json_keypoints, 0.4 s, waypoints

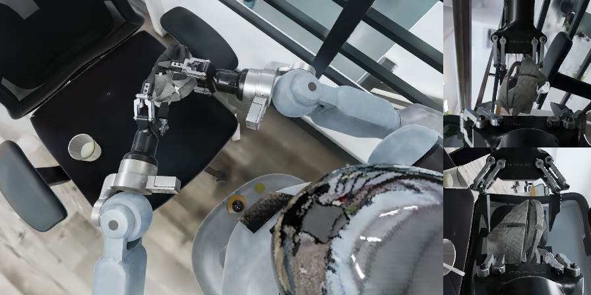R 464 -45 739, 80 58 -14, 17 1 99, 41. L 445 -18 736, 66 -74 -11, -18 -1 -98, 97. Camera 138 57 1385, 16 -13 -98, -63 -78 0
{"right": {"points": [367.8, -114.6, 756.5, 459.0, -45.6, 709.0, 469.4, -45.0, 769.3]}, "left": {"points": [366.0, 71.3, 750.2, 434.9, -18.0, 678.7, 455.7, -17.4, 794.1]}}

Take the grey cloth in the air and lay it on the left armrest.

{"right": {"points": [367.9, -114.2, 756.7, 459.6, -45.3, 711.8, 469.3, -44.9, 766.7]}, "left": {"points": [373.8, 62.6, 749.1, 442.4, -27.0, 679.3, 462.3, -27.1, 790.4]}}
